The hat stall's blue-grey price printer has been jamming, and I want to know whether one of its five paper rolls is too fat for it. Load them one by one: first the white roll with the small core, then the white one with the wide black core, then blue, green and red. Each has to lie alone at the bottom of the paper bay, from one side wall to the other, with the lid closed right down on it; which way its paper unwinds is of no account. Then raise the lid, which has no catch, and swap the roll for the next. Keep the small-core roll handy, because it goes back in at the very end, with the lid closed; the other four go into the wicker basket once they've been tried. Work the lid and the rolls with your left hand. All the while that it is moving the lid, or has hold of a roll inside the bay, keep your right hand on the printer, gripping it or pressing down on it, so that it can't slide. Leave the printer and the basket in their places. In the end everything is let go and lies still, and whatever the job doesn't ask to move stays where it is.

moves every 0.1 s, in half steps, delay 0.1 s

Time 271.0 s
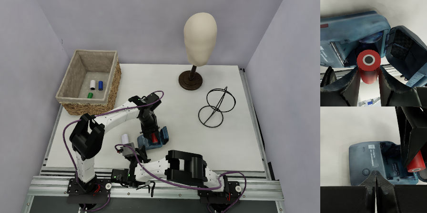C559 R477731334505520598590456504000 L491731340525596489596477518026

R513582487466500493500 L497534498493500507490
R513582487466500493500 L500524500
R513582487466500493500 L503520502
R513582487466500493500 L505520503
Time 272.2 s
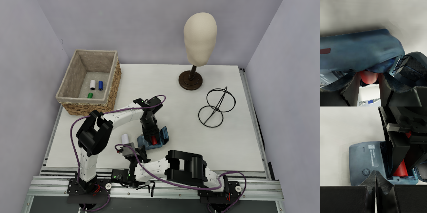C559 R477731334505520598590456504000 L491739340522597486596481519026

R513582487466500493500 L503506502
R513582487466500493500 L502504501
R513582487466500493500
R513582487466500493500
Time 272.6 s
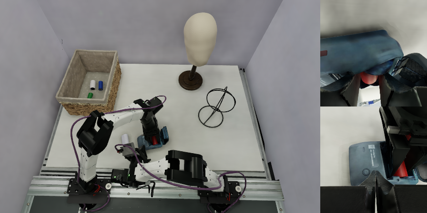C559 R477731334505520598590456504000 L491739340522596486596480518026

R513582487466500493500
R513582487466500493500 L499500502502500501507
R513582487466500493500
R513582487466500493500 L499498502502500501514
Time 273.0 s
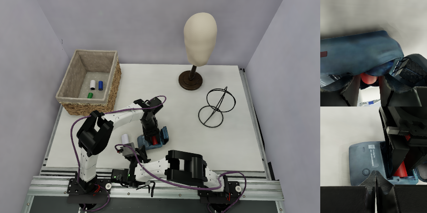C559 R477731334505520598590456504000 L491739340522596486596480518026

R513582487466500493500 L499498502502500501508
R513582487466500493500 L499494502502500501506
R513582487466500493500 L499488502
R513582487466500493500 L494456501
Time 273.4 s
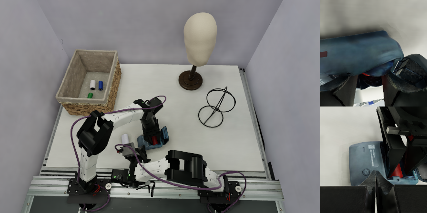C559 R477731334505520598590456504000 L491739340522597486596480518034

R513582487466500493500 L490424501504500500500
R513582487466500493500 L493394512517502499507
R513582487466500493500 L497368524532506498507
R513582487466500493500 L502356534546508498514
